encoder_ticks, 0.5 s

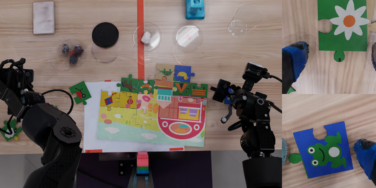R joints 0 26 -7 73 32 -18 -50, 254 -276 12, 30 -11 -95, -35 -94 0, 64. L joints -34 -2 -64 47 12 40 48, 259 345 12, -1 21 -98, 100 -1 -1, 58. Camera 160 3 848, 11 0 -99, -2 -100 0
2043,2341,1972,2881,2413,1846,1476,64,1660,2025,1324,2581,2188,2500,2599,58

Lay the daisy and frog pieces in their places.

2050,2339,1968,2870,2411,1847,1475,58,1654,2028,1310,2576,2188,2491,2587,54
